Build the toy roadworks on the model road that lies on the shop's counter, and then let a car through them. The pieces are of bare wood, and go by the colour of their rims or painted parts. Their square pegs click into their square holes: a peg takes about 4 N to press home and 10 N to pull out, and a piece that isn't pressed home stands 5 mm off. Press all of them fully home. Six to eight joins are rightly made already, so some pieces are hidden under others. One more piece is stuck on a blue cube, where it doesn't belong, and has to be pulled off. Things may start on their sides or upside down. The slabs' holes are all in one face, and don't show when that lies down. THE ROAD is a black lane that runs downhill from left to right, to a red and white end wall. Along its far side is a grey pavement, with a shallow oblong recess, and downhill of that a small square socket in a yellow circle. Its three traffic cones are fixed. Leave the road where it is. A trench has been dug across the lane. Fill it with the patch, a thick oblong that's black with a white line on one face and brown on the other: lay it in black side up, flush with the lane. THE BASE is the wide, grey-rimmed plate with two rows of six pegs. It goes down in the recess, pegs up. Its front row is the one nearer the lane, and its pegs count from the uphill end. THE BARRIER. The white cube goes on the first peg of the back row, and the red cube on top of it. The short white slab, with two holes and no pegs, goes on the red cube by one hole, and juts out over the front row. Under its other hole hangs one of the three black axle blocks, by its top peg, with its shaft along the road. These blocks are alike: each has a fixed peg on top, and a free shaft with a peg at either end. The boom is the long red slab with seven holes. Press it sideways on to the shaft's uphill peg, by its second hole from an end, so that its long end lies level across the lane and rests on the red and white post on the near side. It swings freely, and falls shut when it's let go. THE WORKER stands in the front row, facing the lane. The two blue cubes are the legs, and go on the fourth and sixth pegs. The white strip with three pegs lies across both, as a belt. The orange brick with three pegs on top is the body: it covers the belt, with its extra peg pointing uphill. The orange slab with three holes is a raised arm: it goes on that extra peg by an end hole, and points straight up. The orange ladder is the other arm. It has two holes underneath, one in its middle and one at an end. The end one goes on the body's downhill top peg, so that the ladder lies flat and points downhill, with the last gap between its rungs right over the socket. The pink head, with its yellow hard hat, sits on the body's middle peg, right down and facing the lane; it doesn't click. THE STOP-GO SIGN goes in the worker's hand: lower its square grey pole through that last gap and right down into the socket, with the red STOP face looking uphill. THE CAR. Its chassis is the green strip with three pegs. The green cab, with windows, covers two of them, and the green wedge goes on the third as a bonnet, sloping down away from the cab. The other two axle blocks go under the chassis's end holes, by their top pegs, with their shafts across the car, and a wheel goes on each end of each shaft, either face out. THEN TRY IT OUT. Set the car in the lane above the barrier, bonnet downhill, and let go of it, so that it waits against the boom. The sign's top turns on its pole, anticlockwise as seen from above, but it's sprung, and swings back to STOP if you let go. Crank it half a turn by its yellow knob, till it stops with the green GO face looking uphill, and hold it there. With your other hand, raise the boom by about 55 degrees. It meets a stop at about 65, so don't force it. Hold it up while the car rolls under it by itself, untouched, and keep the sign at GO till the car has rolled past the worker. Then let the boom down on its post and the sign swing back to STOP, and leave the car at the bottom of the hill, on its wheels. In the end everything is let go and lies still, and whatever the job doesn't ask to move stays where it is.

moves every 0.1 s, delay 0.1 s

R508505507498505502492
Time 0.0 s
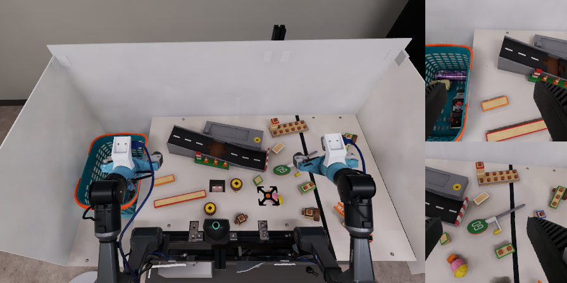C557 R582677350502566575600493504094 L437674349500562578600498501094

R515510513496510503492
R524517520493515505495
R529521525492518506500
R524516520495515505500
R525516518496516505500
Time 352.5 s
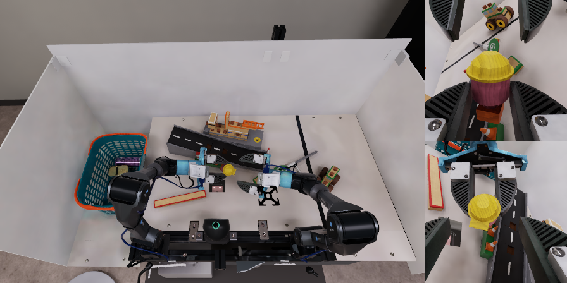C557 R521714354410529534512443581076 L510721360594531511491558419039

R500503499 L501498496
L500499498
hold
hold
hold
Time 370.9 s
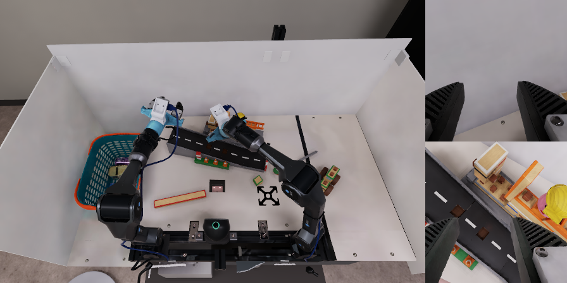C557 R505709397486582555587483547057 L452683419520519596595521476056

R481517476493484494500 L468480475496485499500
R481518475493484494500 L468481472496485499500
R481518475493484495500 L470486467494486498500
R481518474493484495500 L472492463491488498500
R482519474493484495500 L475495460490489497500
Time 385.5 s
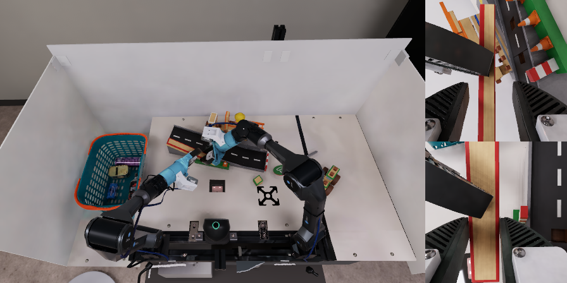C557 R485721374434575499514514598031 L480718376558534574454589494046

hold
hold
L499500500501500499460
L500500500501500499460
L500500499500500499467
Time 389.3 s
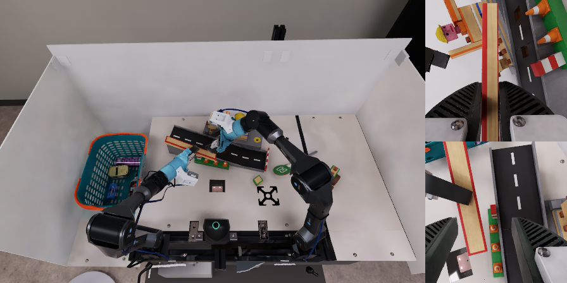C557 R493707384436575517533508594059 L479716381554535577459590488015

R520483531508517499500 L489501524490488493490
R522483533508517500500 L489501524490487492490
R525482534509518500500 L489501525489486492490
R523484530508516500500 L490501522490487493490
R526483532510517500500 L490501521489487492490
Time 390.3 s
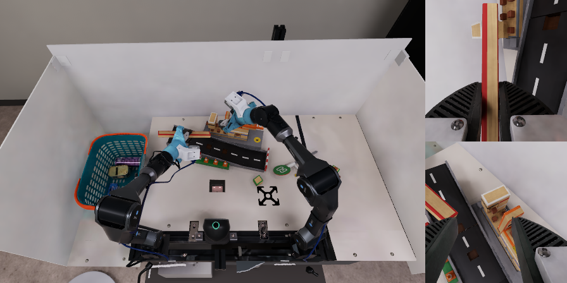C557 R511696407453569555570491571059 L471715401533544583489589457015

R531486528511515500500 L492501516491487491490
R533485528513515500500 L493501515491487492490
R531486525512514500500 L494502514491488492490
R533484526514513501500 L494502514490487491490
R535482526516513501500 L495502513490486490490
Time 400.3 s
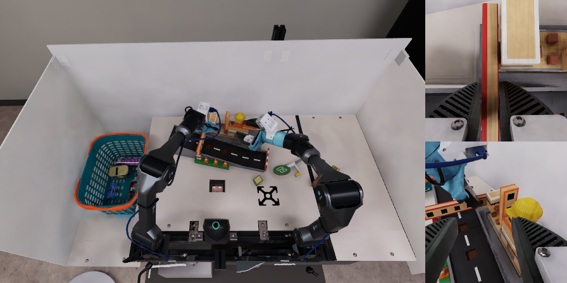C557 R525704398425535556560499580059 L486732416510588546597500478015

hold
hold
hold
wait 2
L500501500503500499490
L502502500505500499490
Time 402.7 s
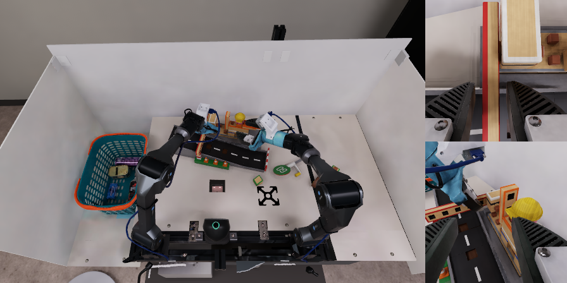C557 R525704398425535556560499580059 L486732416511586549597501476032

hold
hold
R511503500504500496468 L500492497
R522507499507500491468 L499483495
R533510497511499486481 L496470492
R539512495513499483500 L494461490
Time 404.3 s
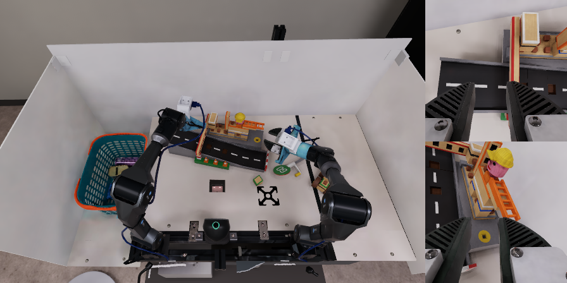C557 R554712392439543566546452574028 L471704402511583555598500481032

R522511484510496486500 L471487471501497501500
R521512484509496485500 L471488469502497500500
R520512484509496486500 L471490469502497500500
R519513483509496486500 L472491468502497501500
R519514482509496486500 L473493467501497501500
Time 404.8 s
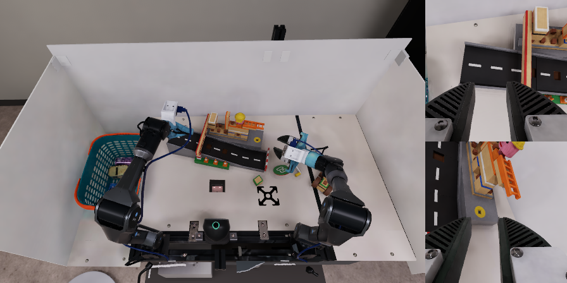C557 R564716386444546569532434568028 L460696390509580560599500485032

R517515482508496486500 L474495466501497501500
R517518480509495484500 L474497465501497501500
R517521478509495483500 L475499464502498500500
R513518481508495486500 L480501470
R512522480507495485500 L485503474501498501500
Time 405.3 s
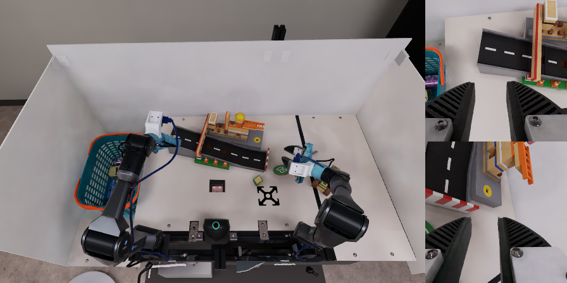C557 R572723378450548573513422561028 L450691375507577564599501489032

R512526477508494483500 L487504477
R510522481506495486500 L489506483
R506522483505494488500 L493506491
R504522485503495491500 L496506497
R503524485502495492500 L497506500
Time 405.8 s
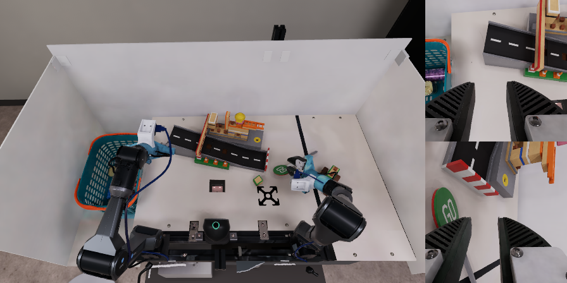C557 R576731370455550574493415553028 L446690368506576565600500490032

R502522486501495494500 L497506500
R501516490501496496500 L497506500
R499513492500497498500 L498506500
R498512493500497499500 L499505500
R497512493 L499503501
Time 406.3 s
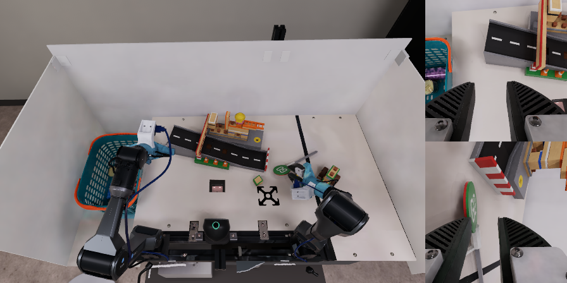C557 R578737366456552573482415550028 L446691368506576564600501490032

R497511494499498500500
R497510494
R498510495499499500500
R499509495
R499507497
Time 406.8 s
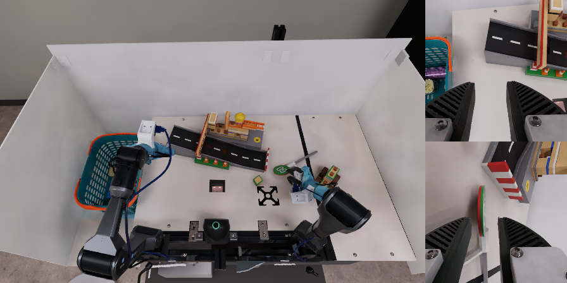C557 R577741364455553572478416549028 L446691367505577564600501490032

R500505498
R500504499
R500503499
R499503499
R499503499
R500503500
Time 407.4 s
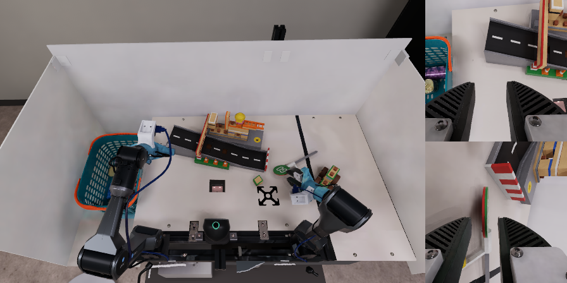C557 R577741363455554571477416549028 L446692368505577564600501490032

hold
hold
hold
hold
R497503505
R494506509
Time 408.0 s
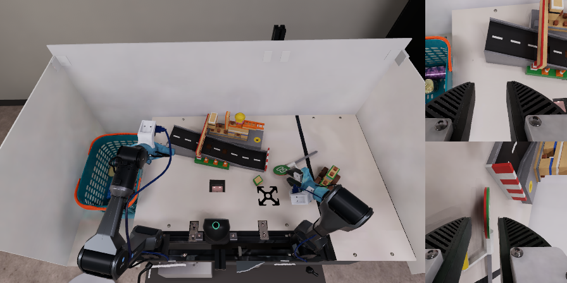C557 R577742363455553572479416550028 L446692368505577564600501490032

R494508512
R496507508
R497507507
R496506506
R496507506
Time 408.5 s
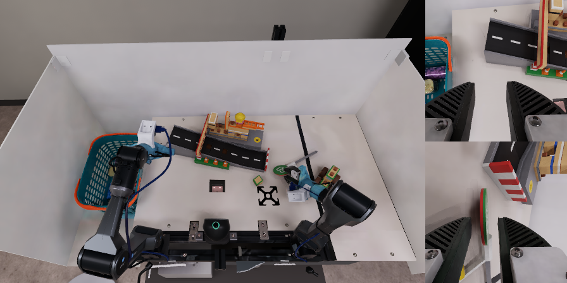C557 R575744367455553572480415550028 L446692368505577564600501490032

R496507506
R496507507
R497506506
R499504504
R500502502
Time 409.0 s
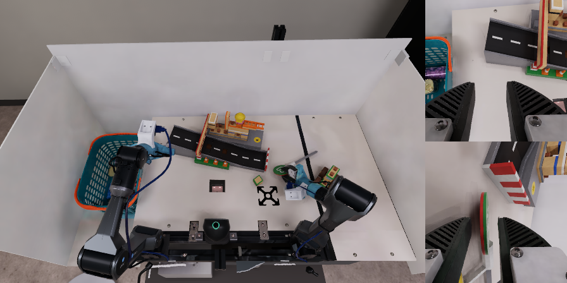C557 R573746369455553572481416550028 L446692368505577564600501490032

hold
hold
hold
hold
hold
hold
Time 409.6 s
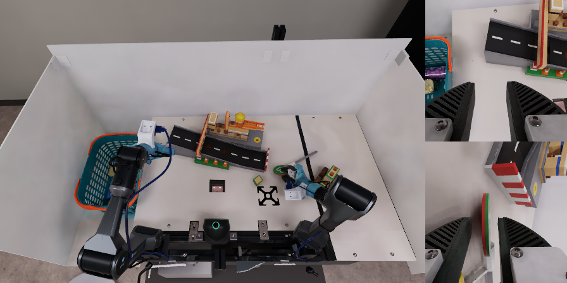C557 R573747369455554571480416550028 L446692368505577564600501490032

R500499501500499499472
R500500501500499500472
R500500500500499500485
R500501498499500500495
R499500499500499500495
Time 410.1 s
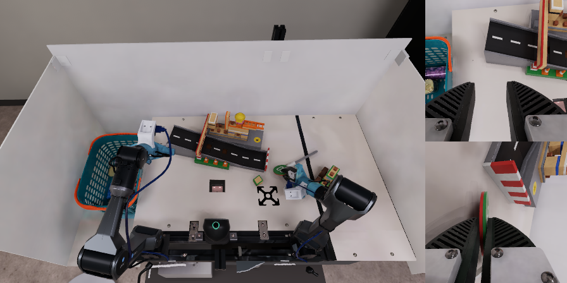C557 R574747370455554572479416550006 L446692368505577564600501490032

R499500499500499500495
hold
hold
hold
hold
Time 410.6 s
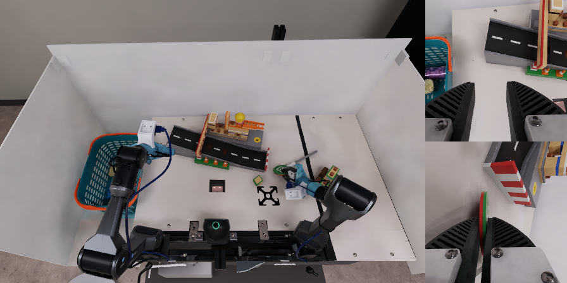C557 R573747370455554571479416550006 L446692368505577564600501490033

R499491501 L505501508502501499526
R500481502501501501495 L510502516504503499526
R501471513505502501495 L517503526506505500516
R503464523509503501495 L523505532507506500500
R504466526510504501495 L523505529507506500500
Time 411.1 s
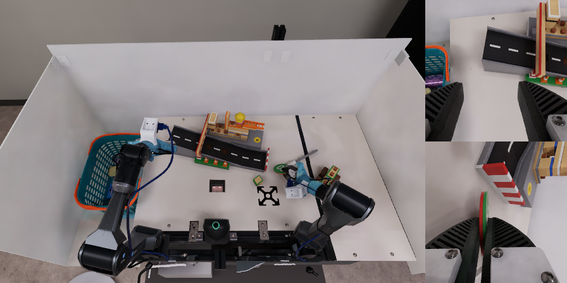C557 R573742371455553572479416550006 L448692374507574567599501488058

R504464529511505503495 L525506528507506499500
R504461531513506504495 L527506529508507499500
R504457534514506504495 L530506531508508499500
R503464526512505503495 L522504522506506499500
R501462525512505504495 L524505520506506499500
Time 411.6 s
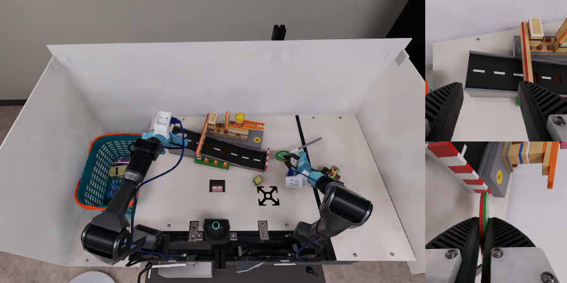C557 R574731381458543580484410540006 L458695386514567573598502479059

R500459526513505505495 L529506520507507499500
R499453530515505505495 L535508524508509498500
R501461524513505504495 L527506517506507499500
R500459522513505505495 L527507516507507499500
R499456523514505505495 L533508515507507497500
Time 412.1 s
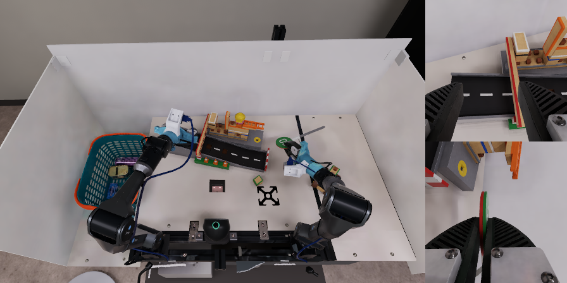C557 R574720390460531586491405530006 L469698395522560577595504470059

R499450526516505506495 L539510518508509497500
R501458520513504504495 L529507512506507498500
R500457518513504505495 L530507510506507497500
R498454518514504507495 L534508509506508497500
R497447521516505508495 L541511510507509496500
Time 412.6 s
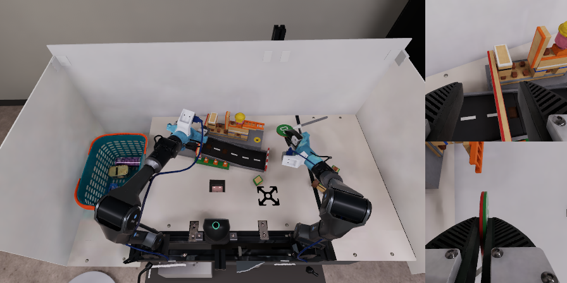C557 R573709398463518591499402519006 L481702402531552579592504461059

R499455516514504506495 L531509506506507497500
R499454514514504507495 L532509504506507496500
R498452514515505508495 L535510503506508496500
R497446516516505510495 L542512503507510495500
R499456511513504508495 L531509501505509496500
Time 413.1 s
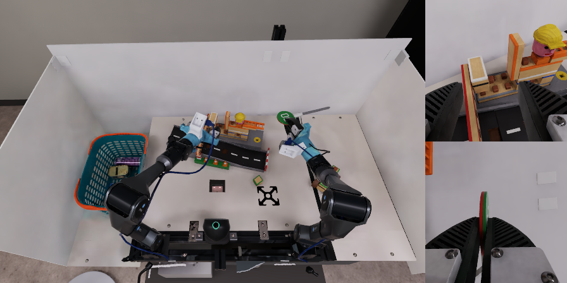C557 R572695405468502595509401505006 L494707405541544580588504453059

R500456510513504509495 L532510497505509495500
R499456509513504510495 L535512495505509494500
R498450510515505511495 L542515494507510494500
R500459507512504508495 L531511494505508495500
R501461506512504509495 L529511492505508495500
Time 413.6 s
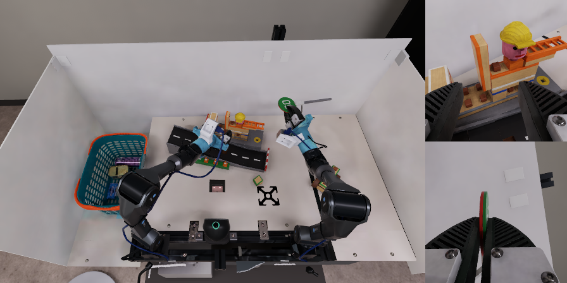C557 R570682409474487596521402492006 L508714405553535577581504442059

R500460506511504511495 L531512489505508494500
R500455506513505513495 L538516486506510493500
R501463504511504510495 L529512488504508495500
R502462503511505512495 L527512486504507495500
R502460503511505514495 L527514483505508494500
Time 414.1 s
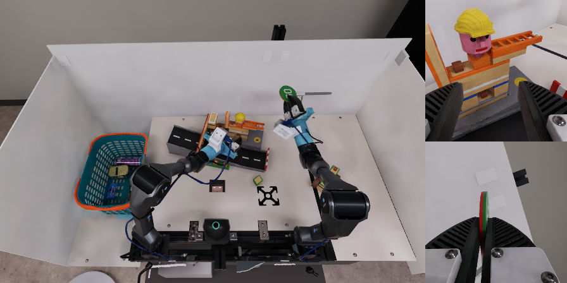C557 R570670412482474595534408481006 L521721402564526572574502433059

R502461502510505514495 L526514483505507494500
R503459501511505517495 L523515483504507494500
R503458500511506520495 L520513484503506494500
R502459500510506523495 L513506488503504496500
R503461499509507524495 L508501492502502498500
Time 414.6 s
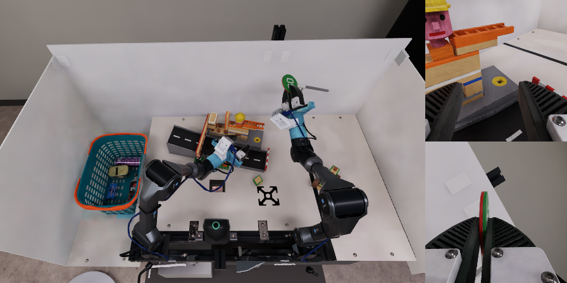C557 R568659414493464593551419472006 L529728396572519567568501427059

R503467498507506525495 L503498496
R503473497505506525495 L501497498
R501480496503505526495 L501498498
R499485496501504525495 L501498498
R497491496499504525495 L501499498
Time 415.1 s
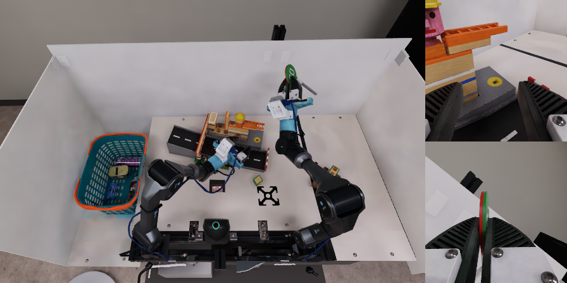C557 R566650415512461591573442466006 L530728396573517567568501426059

R495495496498503525495 L501499498
R492499495497502525495 L501498499
R490502495495501524495
R486505493494500523495
R483508493493499523495
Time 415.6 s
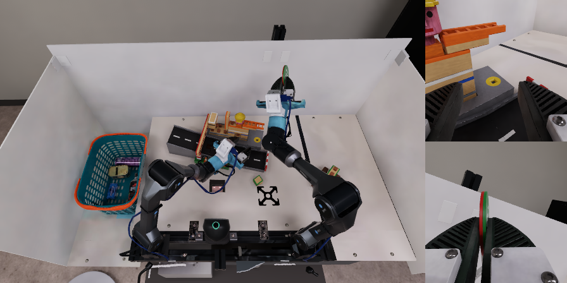C557 R561651414524473593589467468006 L531728395573517567567501426059

R482509492493499521495
R483508493493499517495
R487507493494499513495
R491504495496499509495
R493502495497500507495
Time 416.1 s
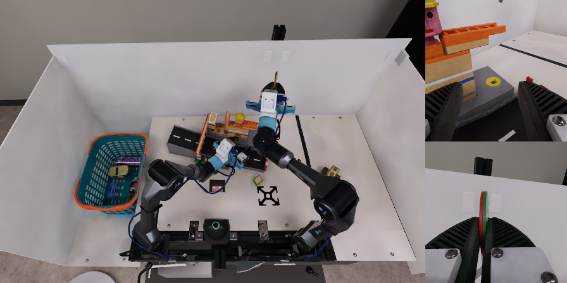C557 R553655411526489596596488473006 L531728395573517567567501426059

R494500495497500506495
R494499495498500506495
R494500496498499505495
R494499496498499505495
R493499496498499505495
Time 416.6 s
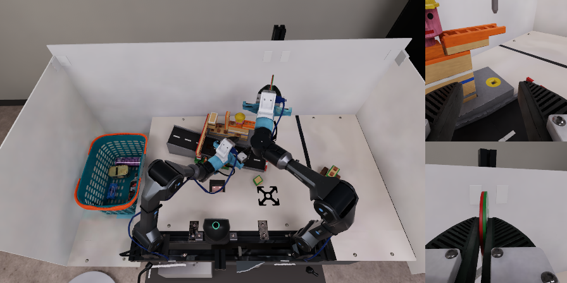C557 R550657410525496597597495475006 L531728395573517567567501426059

R495497496499500504495
R498497497
R500496498
R501496499
R501496499
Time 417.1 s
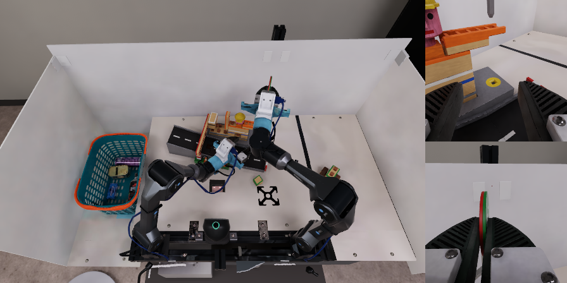C557 R548658409524498597597499476006 L531728395573517567567501426059

R501496499
R501497499
R500498499
hold
hold
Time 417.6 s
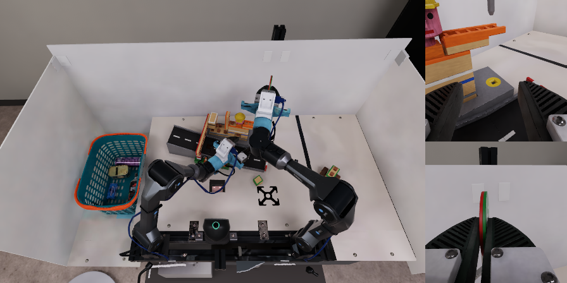C557 R548657409525498597597499475006 L531728395573517567567501426059

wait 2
R500503500499499500495
R500506500
R499509500498499501495
R499509500
R499507500
R499506500
R499505500
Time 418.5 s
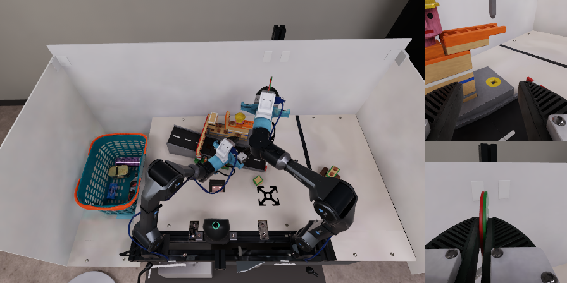C557 R548658409525499597597498475006 L531728395573517567567501426059

R499505500
R499503500
hold
hold
hold
